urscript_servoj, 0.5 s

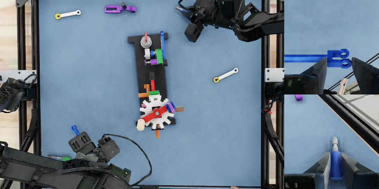R joints -48 111 39 35 -13 -10, 295 -141 18, 41 69 -59, 86 -51 1, 13. L joints -31 115 85 -67 20 -64, -234 192 77, -25 25 -94, -82 -57 7, 35. Camera 4 2 697, -2 3 -100, 0 -100 -3
servoj([-0.8325, 1.9458, 0.6747, 0.6125, -0.2198, -0.1741]) # right
rq_move(212) # right
servoj([-0.5403, 2.0092, 1.4887, -1.1624, 0.3483, -1.1116]) # left
rq_move(144) # left

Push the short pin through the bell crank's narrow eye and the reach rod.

servoj([-0.8336, 1.7971, 0.7128, 0.4259, -0.2226, -0.1744]) # right
rq_move(255) # right
rq_move(255) # left
